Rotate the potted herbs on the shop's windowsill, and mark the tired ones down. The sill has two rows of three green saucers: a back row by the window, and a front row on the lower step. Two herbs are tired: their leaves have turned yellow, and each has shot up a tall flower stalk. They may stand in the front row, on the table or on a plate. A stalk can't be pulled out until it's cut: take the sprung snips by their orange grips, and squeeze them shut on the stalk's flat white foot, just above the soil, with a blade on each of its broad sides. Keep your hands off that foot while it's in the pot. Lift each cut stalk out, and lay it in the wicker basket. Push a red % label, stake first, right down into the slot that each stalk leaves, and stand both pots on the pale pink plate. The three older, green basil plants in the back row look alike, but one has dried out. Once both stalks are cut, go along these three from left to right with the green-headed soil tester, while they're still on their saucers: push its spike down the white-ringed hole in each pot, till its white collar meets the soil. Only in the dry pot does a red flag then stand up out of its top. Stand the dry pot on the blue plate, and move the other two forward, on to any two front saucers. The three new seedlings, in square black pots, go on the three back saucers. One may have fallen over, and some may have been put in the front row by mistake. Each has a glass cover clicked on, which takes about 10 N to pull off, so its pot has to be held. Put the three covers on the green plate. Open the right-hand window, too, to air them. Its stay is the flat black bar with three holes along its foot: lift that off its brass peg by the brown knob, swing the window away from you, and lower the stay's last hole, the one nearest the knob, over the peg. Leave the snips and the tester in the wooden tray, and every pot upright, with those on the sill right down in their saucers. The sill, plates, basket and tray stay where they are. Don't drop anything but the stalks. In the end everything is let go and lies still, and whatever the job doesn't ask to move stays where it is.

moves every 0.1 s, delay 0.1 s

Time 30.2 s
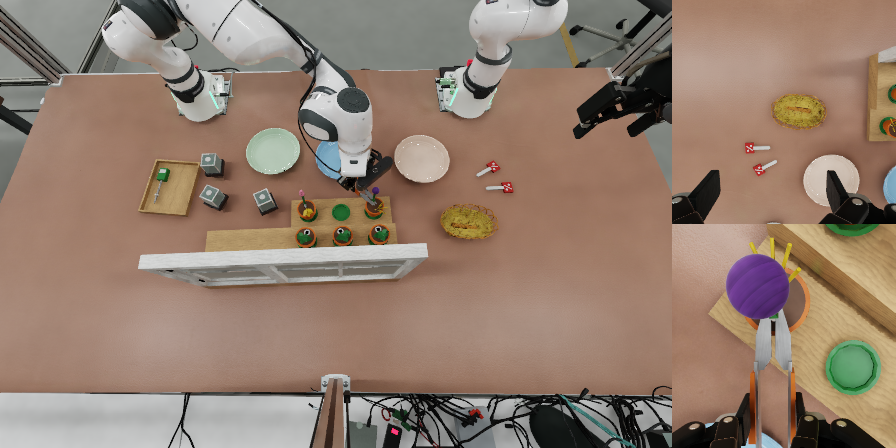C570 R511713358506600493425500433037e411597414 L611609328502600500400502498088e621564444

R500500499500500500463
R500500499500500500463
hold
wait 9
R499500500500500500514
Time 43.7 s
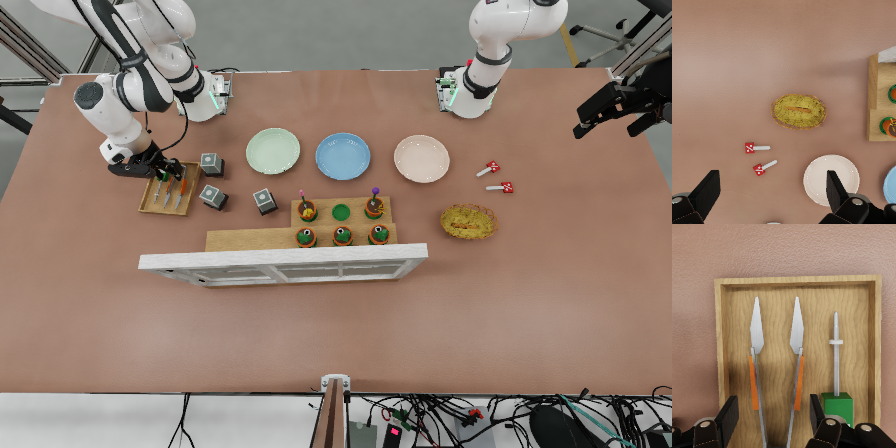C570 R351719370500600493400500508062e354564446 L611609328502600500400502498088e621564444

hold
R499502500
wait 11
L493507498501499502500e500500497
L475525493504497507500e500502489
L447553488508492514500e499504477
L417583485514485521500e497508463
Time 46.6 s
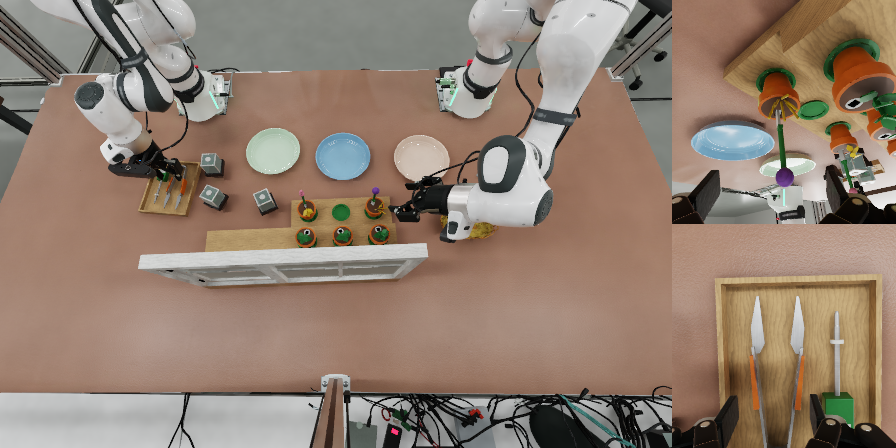C570 R351720370499600493400500508062e354564445 L535690338436567538443492418088e614580407

L492504503507492499500
L496494500503494500500
L497493499501495500500
L497494500501496500500
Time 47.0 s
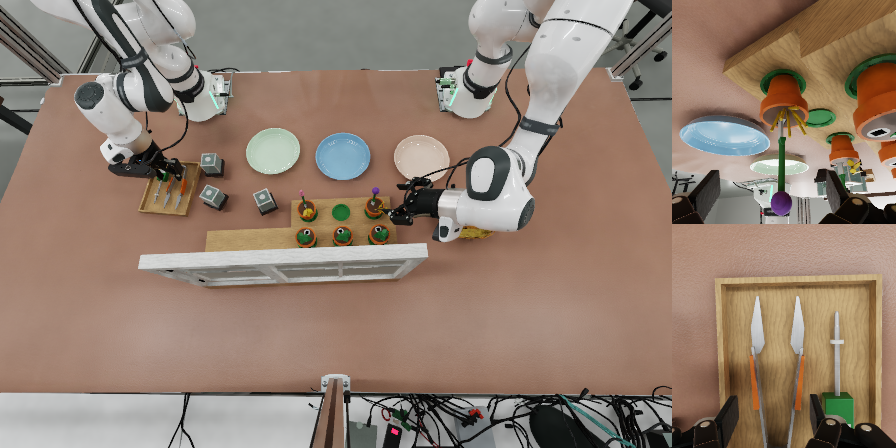C570 R351720370499600493400500508062e354564445 L533695339434564539449500414088e613583404

L498494501501496500500
L499495502
L500496503
L501498504
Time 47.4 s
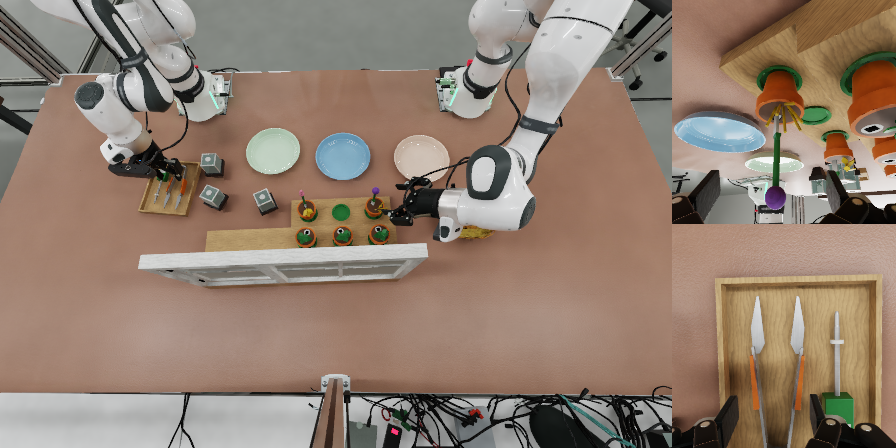C570 R351720370499600493400500508062e354564445 L532693338433564538451500413088e613582405

L502500503
L502501502
L501501501
hold
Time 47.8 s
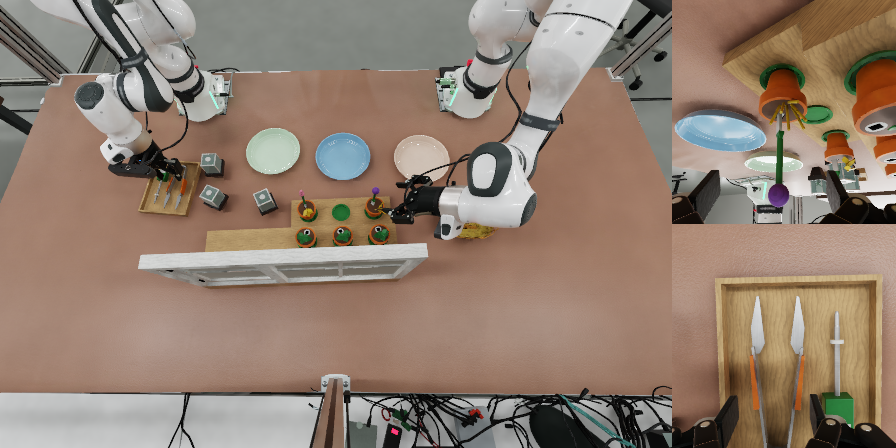C570 R351720370499600493400500508062e354564445 L532693339433564537452501412088e613581406

hold
hold
hold
L494505501500501500479
L490509503500501500479
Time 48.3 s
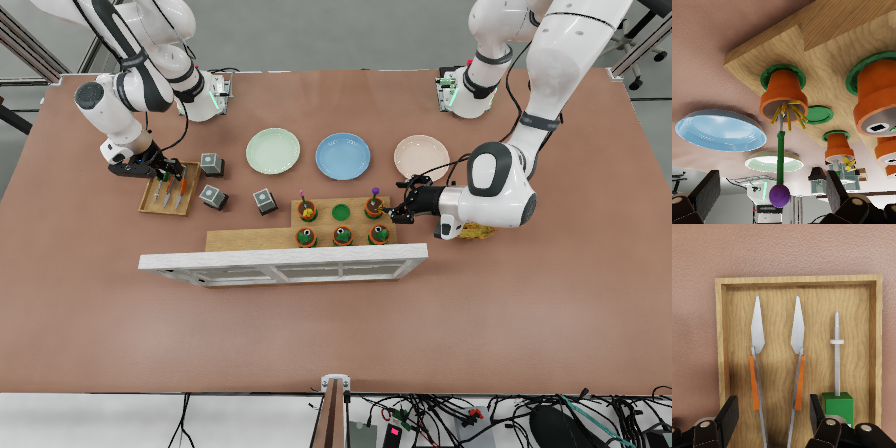C570 R351720370499600493400500508062e354564445 L532693340433564537452501412088e613581406

L485514505500501500464
L483518506500500500479
L486517504500500500485
L486518503
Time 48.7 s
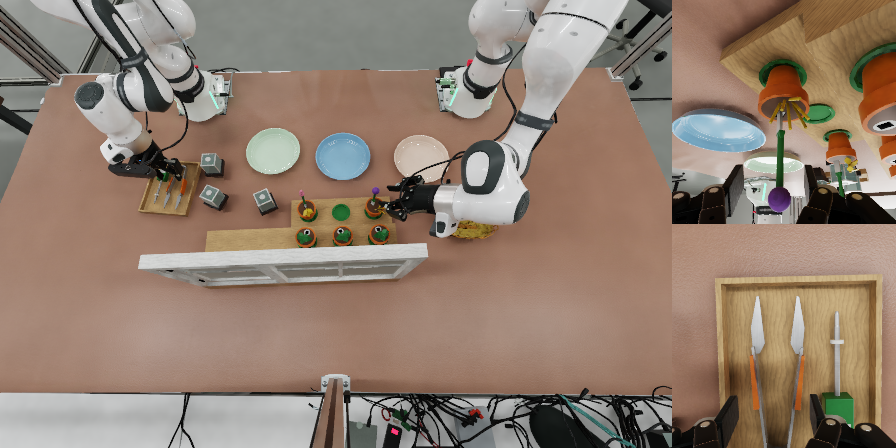C570 R351720370499600493400500508062e354564445 L529695341433564537453500412054e612581406

L487517502
L488516501
L488516501
L488515501
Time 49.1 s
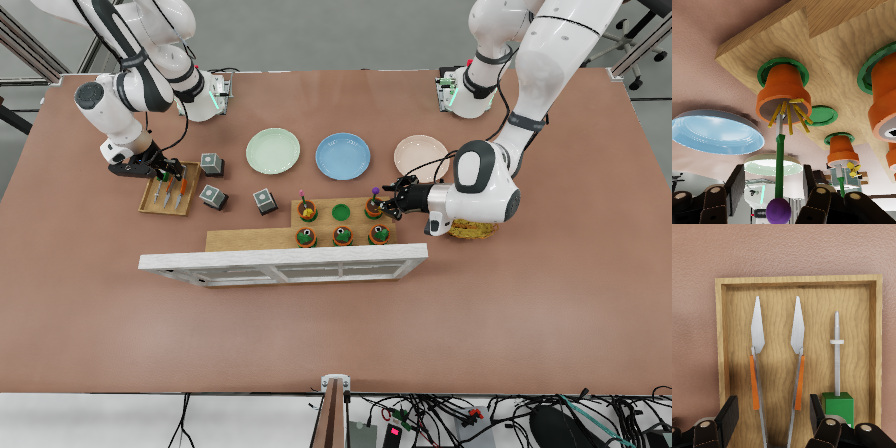C570 R351720370499600493400500508062e354564445 L527697343433564536453501412053e611582405

L489514501
L490514501
L490514501
L492513500
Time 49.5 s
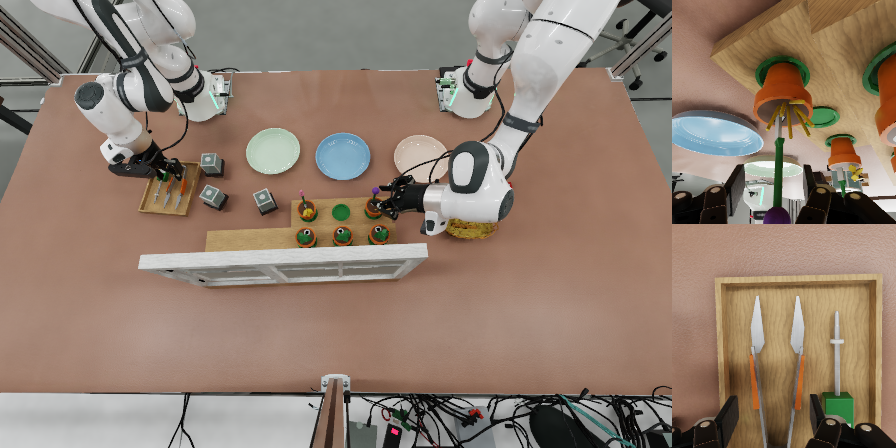C570 R351720370499600493400500508062e354564445 L525699344433564536453501412053e610583405

L493511500
L494510499
L495509498
L495508498
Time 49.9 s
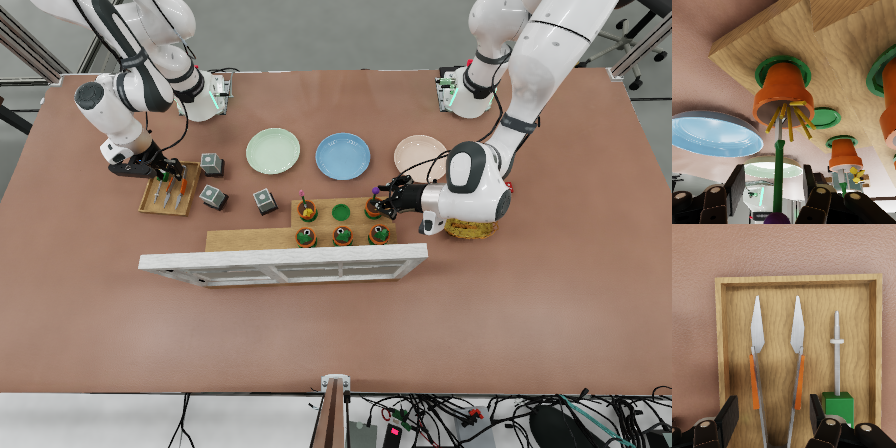C570 R351720370499600493400500508062e354564445 L524700344433564536453501412053e610583404

L495508498
L496508498
L497506497
L498503496
L499500495
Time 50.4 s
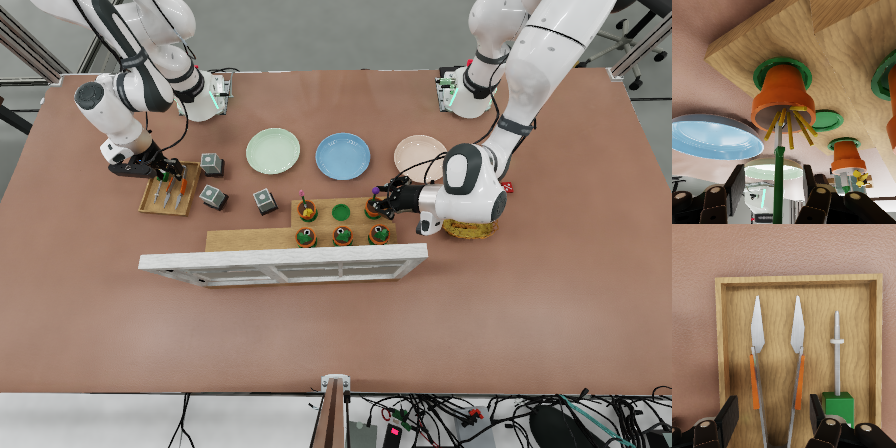C570 R351720370499600493400500508062e354564445 L523702345433564537452501412053e609584403

L500499496
L501498499
L501498501
L501498502
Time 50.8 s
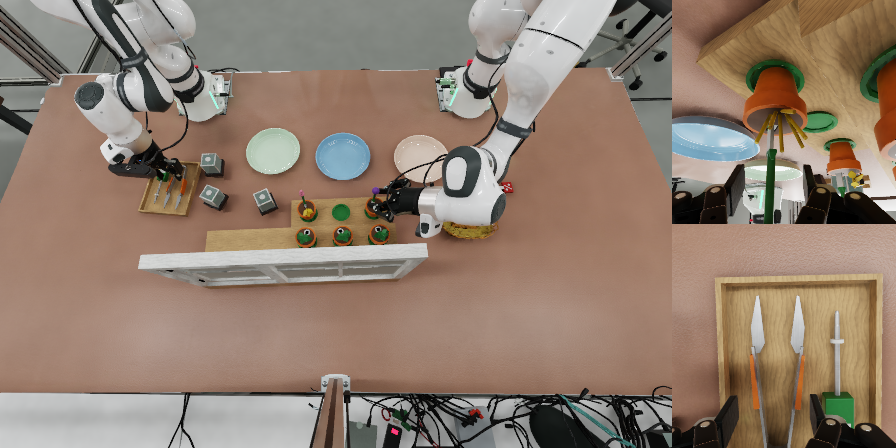C570 R351720370499600493400500508062e354564445 L522702343433564536452500412053e609585402

L501498503
L501498503
L501498502
L501498502
L501498502
L501499502
L501499501
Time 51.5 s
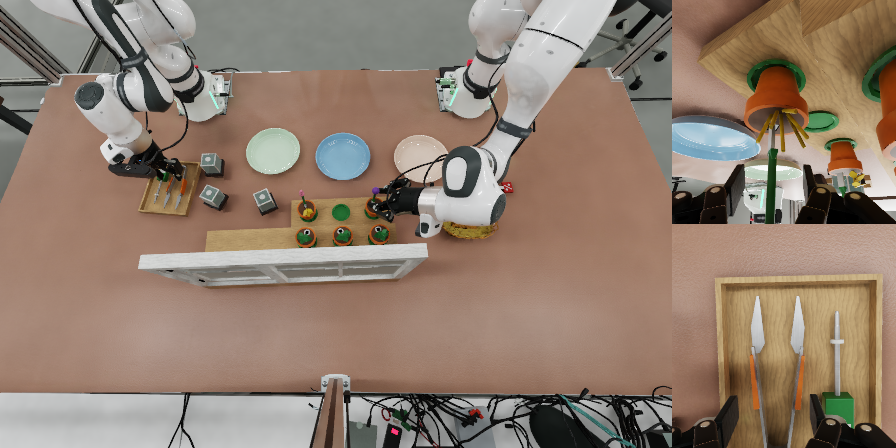C570 R351720370499600493400500508062e354564445 L522702343433564537452500412053e609585402

hold
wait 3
L501499501500500500460
L501499501500500500460
L501499501500500500460
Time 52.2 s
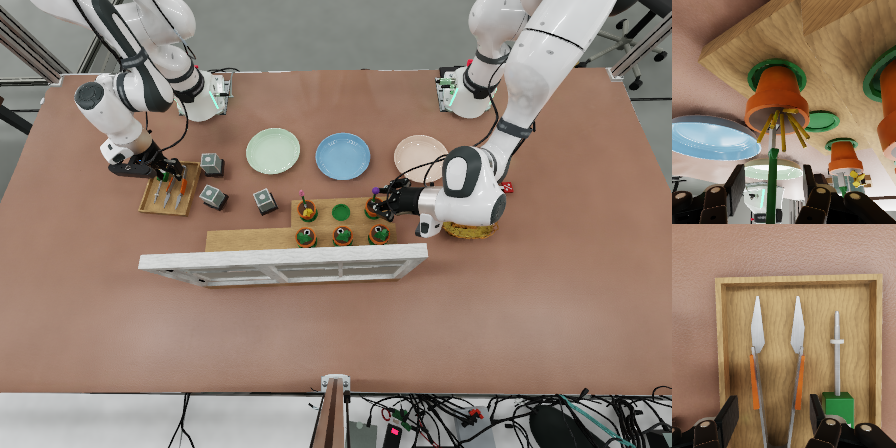C570 R351720370499600493400500508062e354564445 L522702344433564537452500412045e609585402

L501499501500500500463
L501499501500500500478
L501499500500500500487
L501499500500500500493
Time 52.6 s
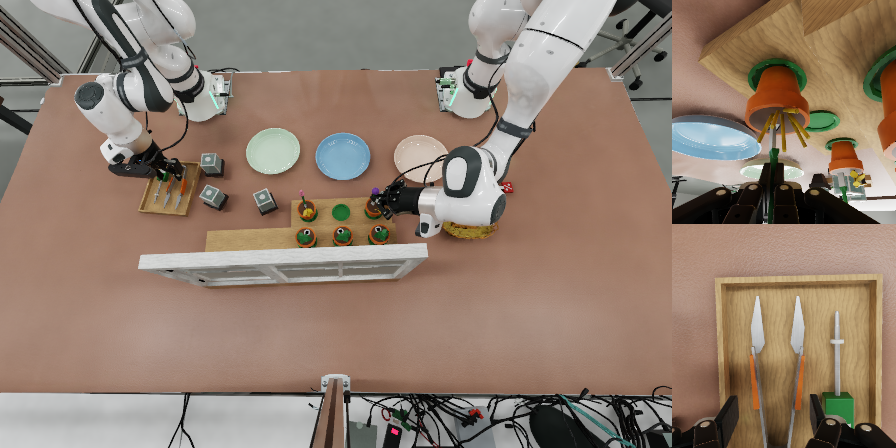C570 R351720370499600493400500508062e354564445 L523702344433564537452500412007e609585402

L501499500500500500493
L501499500500500500493
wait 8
L500496501
L500491501
L500487501
L501485501
L501478501
